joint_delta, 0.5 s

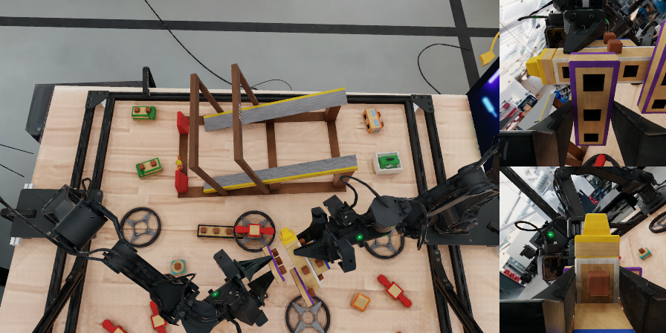R joints 15 90 20 71 -2 45, -107 -75 194, -28 96 0, 67 19 -71, 31. L joints -35 128 67 60 -72 42, -140 -21 160, 60 -80 -1, -59 -44 -68, 31. Camera -289 24 1029, 40 0 -92, 2 -100 1

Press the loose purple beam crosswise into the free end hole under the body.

R500500500500500500482 L515456504454515493481
